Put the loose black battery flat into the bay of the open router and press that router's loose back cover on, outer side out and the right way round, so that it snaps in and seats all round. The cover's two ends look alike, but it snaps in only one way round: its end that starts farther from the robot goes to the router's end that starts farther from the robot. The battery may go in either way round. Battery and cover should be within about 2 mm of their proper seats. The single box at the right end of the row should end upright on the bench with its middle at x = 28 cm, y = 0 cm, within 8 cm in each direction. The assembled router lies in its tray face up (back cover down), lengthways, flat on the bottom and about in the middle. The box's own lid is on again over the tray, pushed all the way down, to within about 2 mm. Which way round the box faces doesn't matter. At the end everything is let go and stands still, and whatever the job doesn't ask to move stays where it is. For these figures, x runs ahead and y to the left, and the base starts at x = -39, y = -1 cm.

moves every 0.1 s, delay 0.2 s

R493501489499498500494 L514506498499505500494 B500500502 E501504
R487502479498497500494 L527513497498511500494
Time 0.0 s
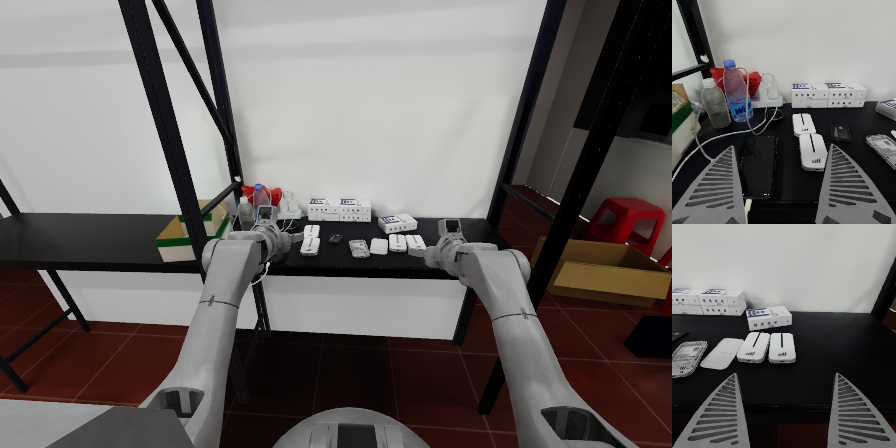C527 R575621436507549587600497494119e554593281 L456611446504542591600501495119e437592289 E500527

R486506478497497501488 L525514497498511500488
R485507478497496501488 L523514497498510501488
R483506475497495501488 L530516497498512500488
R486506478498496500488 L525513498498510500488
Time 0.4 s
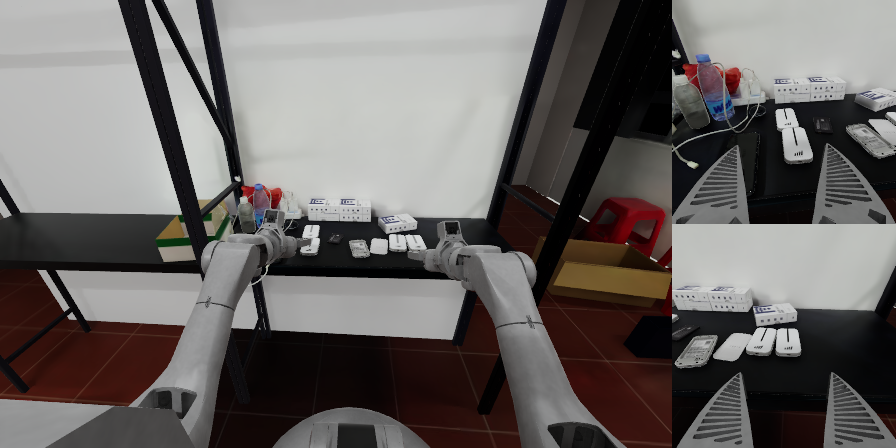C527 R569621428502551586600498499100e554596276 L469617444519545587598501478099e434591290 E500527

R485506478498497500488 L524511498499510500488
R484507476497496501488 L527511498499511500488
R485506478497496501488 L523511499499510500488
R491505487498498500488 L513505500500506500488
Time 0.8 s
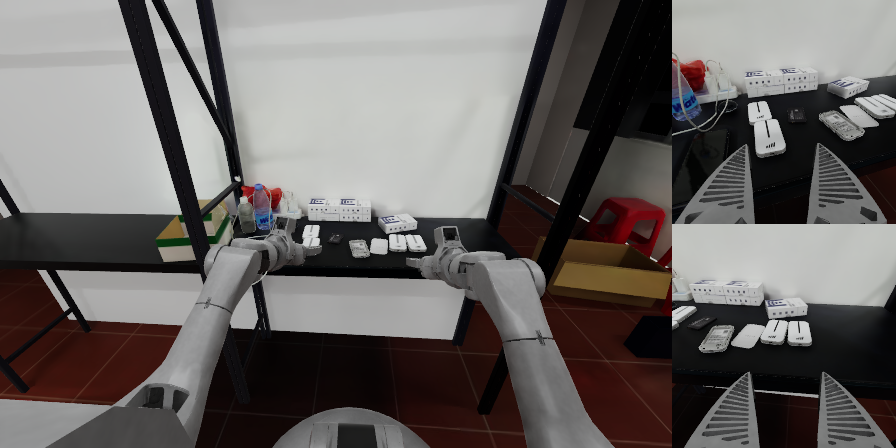C527 R564622420498553585600499503081e554597272 L478622442530547583594500465081e431590291 E500527

R491504489498498500488 L510504500500505500488
R491504488498498500488 L514505499500505500491
R491504488499498501488 L513504500500505500500
R492504489499498501492 L511503499500505499500
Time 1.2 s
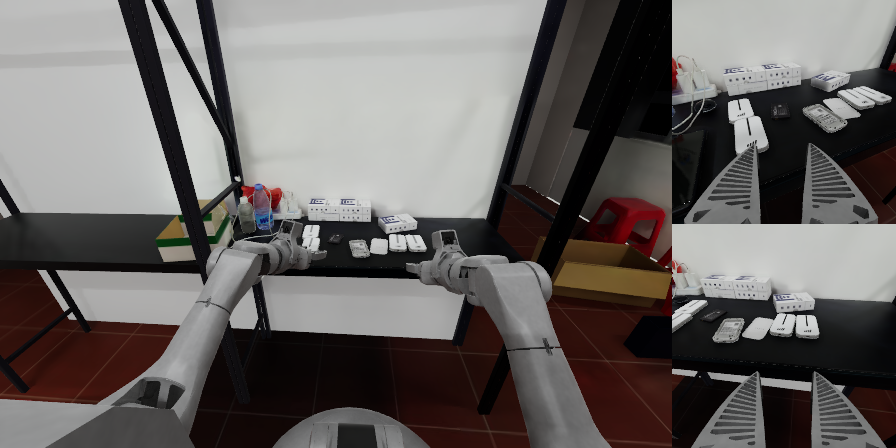C527 R561623416496554584600499505061e555598269 L484625441537547580591501458061e429588292 E500527

R494504491 L508502500500503499500
R494503493 L507502500500503500500
R493503493499498500500 L508501500
R494503493 L506501500500502500500
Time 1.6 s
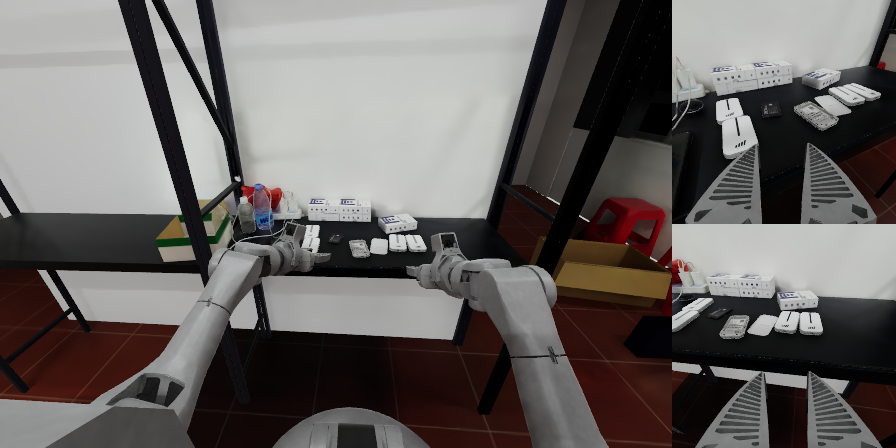C527 R559623413495555584600499507053e555599266 L487627441541547578588500453061e428587294 E500527

R495504493 L507501499500503499500
R494504493498499501500 L507501500
R495503495 L504500500
R496501498 L503499500
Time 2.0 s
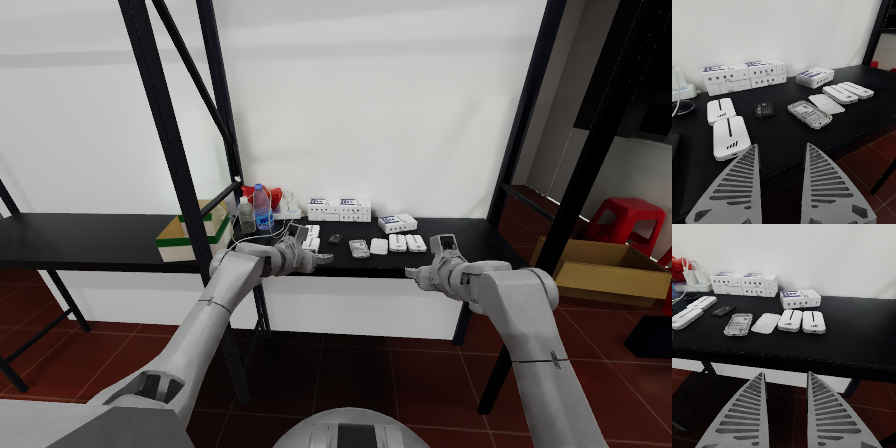C527 R558624411494556583600500508053e555599265 L489628440543547577587500451061e428587294 E500527

R497499500 L502499500
R497499500 L502499500
L502499500
L502499500
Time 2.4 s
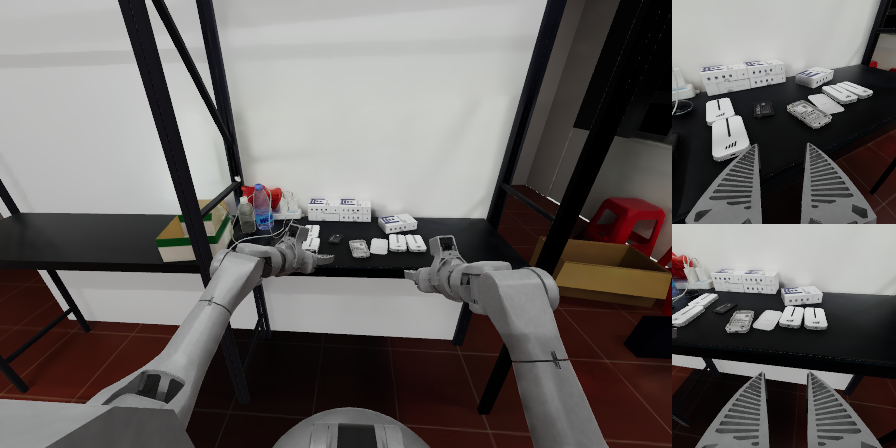C527 R558624411493556582600500508053e555599266 L489628440544547577587500451061e428587294 E500527

L502499500
hold
B504497502
B508494504
B512491506
B515488508
B517487508
B517486508
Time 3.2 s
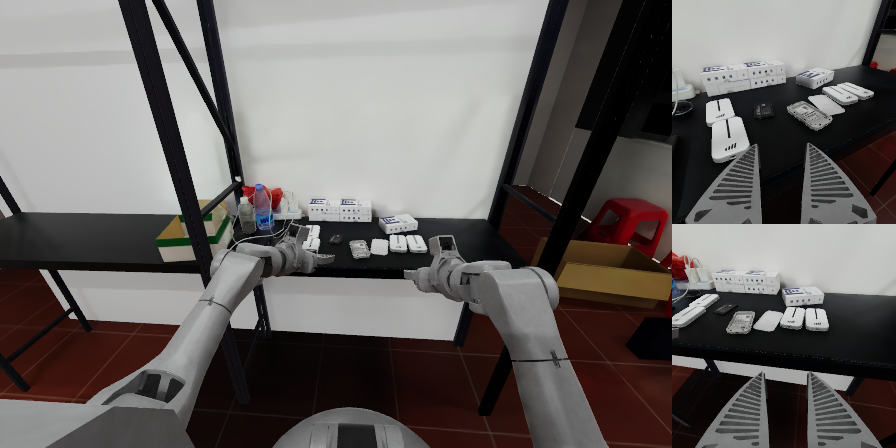C527 R558624412493556582600500509053e556599267 L490628441544547577587500451061e429587295 E500527

B517486509
B517485509
B517485509
B517485508
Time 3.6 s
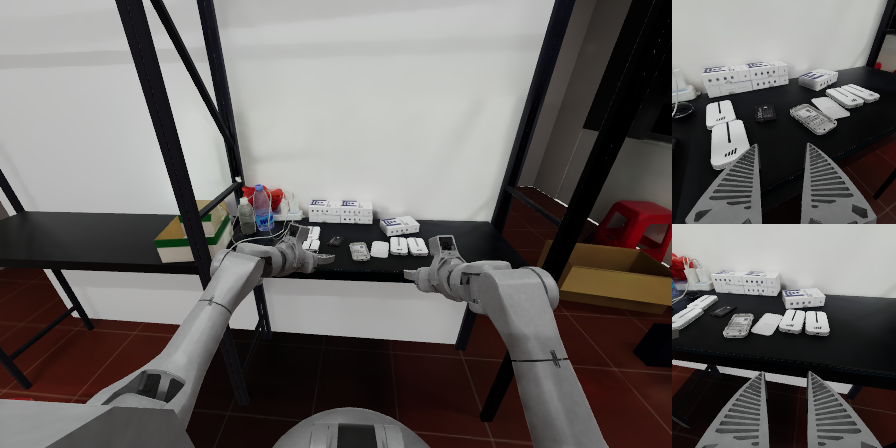C528 R555625413491556582599500510053e555600267 L487629441542547578588499452061e428587293 E500527

B518485508
B518486508
B518486509
B517486509
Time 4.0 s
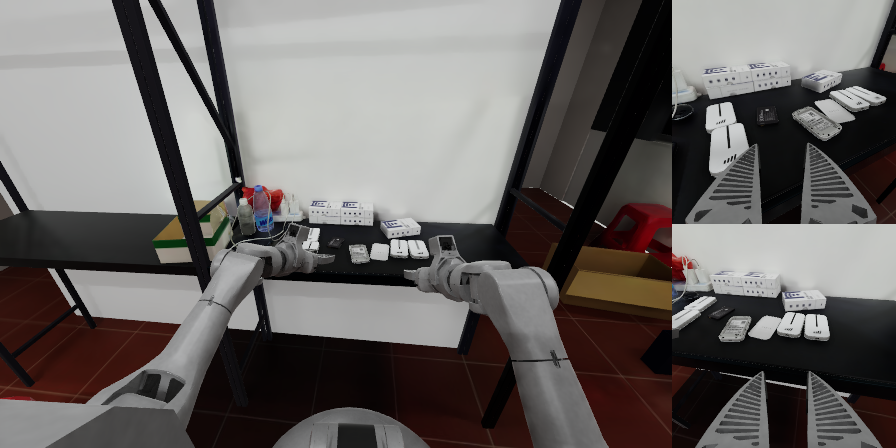C527 R558624413491556582599500510053e559599268 L490627441542547578588499452061e431586294 E500527

B517486509
B517485508
B517485508
B517485508
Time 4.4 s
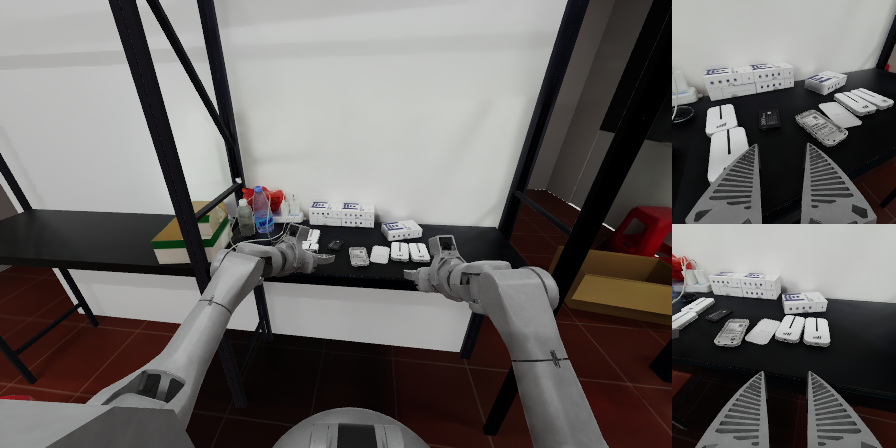C527 R554623413492556582600500510053e553599267 L486627441543547577588499452061e426586294 E500527

B517485508
B517486508
B518486509
B518486509
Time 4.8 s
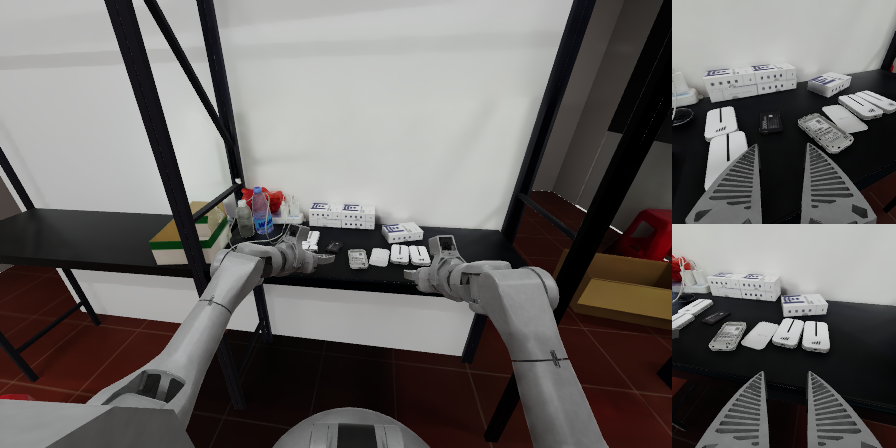C527 R556625413492556582600500510053e556600267 L488629441543547577588499452061e429588294 E500527

B518486509
B517485508
B517485508
B517485508
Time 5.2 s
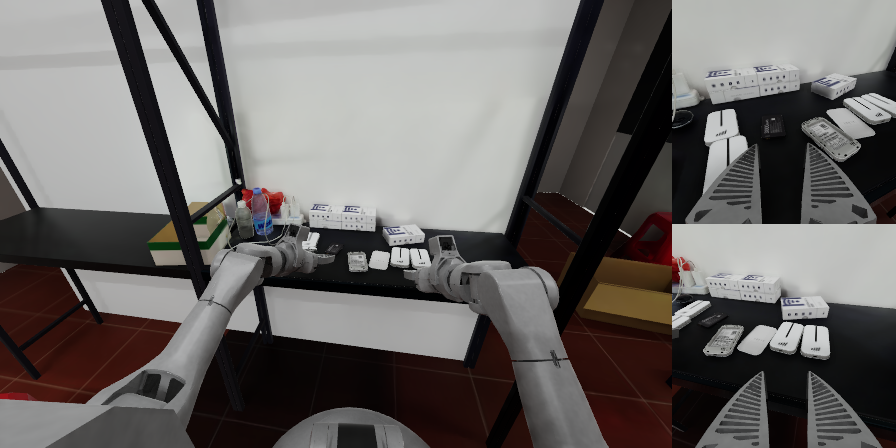C528 R557625412491556582599500510053e557600267 L489629440543547577588499452061e430588293 E500527

B517485509
B517485509
B517486508
B517486508
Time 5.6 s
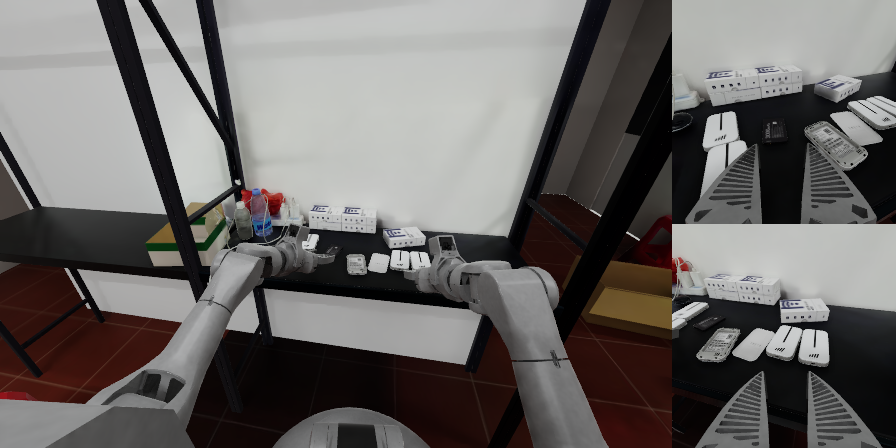C527 R559623412492556582600500510053e558598267 L491627440543547577588499452061e431586294 E500527

B517486508
B517485508
B517485509
B517485509
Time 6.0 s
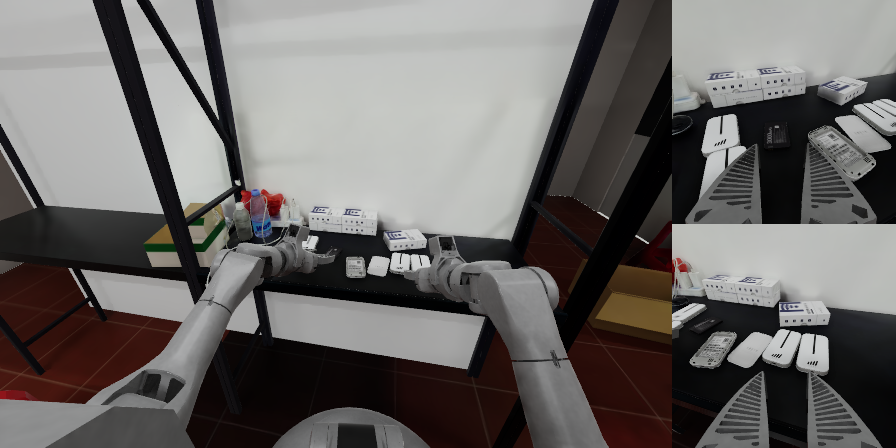C528 R562625415492556582600500510053e562600270 L494629443543547577588499452061e435587296 E500527

B518485509
B518485508
B518486508
B517486508
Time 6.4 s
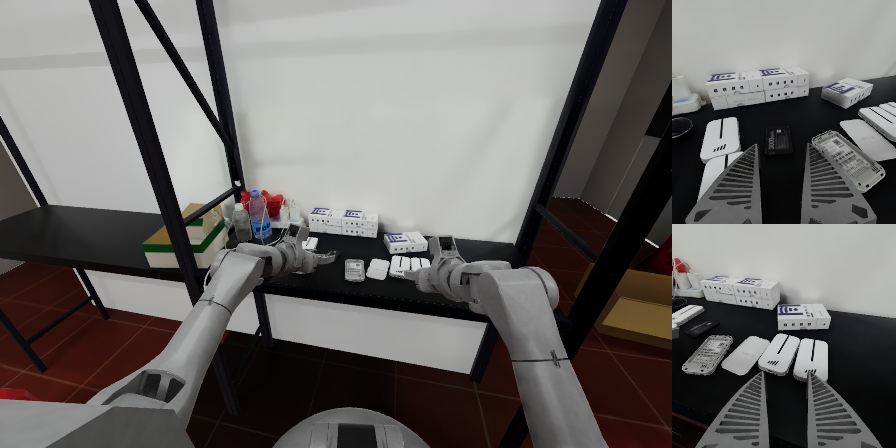C527 R555623411491556582599500510053e555599266 L487627439543547577588499452061e427586292 E500527

B517486508
B517485509
B517485509
B517485509
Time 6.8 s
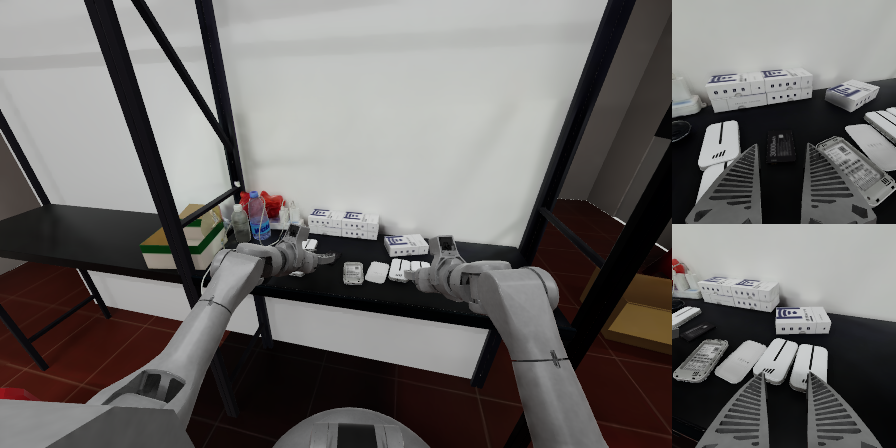C527 R558628413492556582600500510053e557603267 L490631441543547577588499452061e430590294 E500527

B517485508
B517485508
B517485508
B517485508
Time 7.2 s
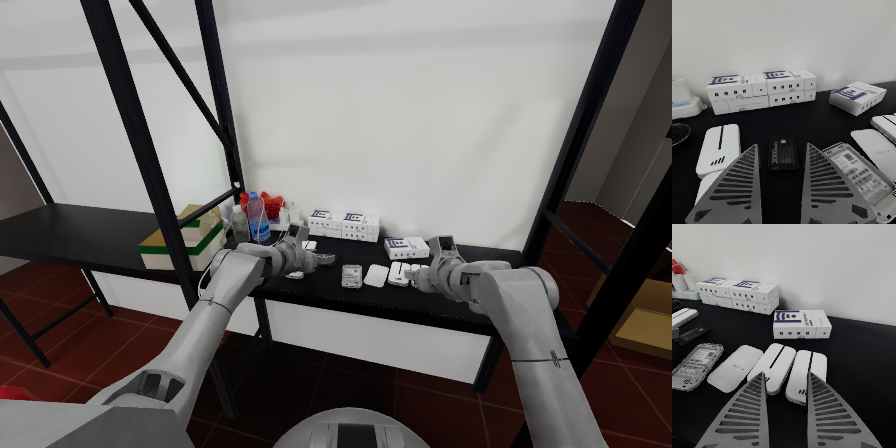C528 R562624411491556582599500511053e563599266 L493628438542547578588499453061e435587291 E500527

B517485508
B517486509
B517486509
B513489506
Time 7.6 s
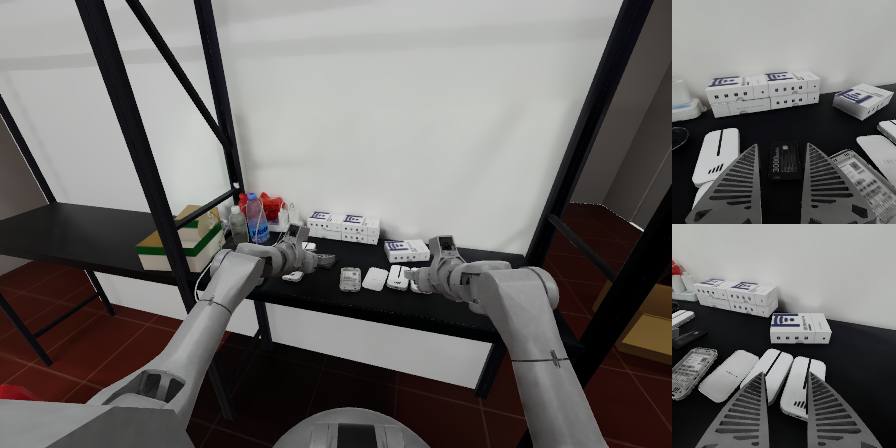C528 R557626411492556582600500510053e557601265 L489629439543547577588499452061e430588292 E500527

B509491503
B506494502
B503496501
hold
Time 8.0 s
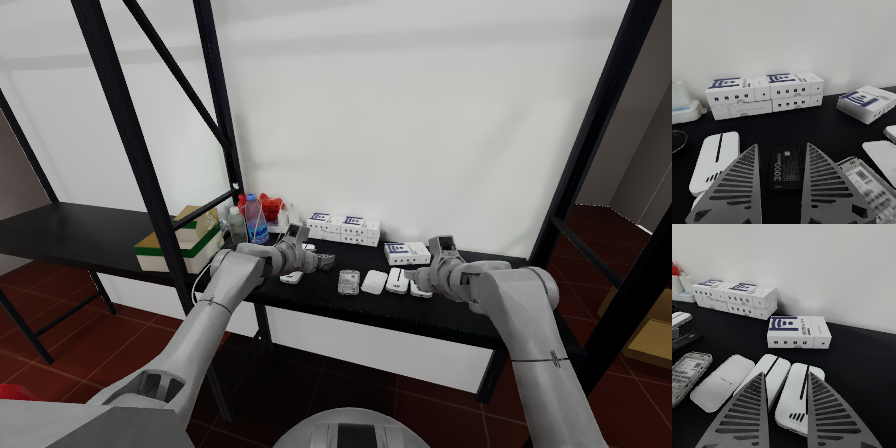C527 R564621414492556582600500510053e563596268 L496625442543547577588499452061e436583295 E500527

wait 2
L501505500
L502509500
L502510499
L500509499
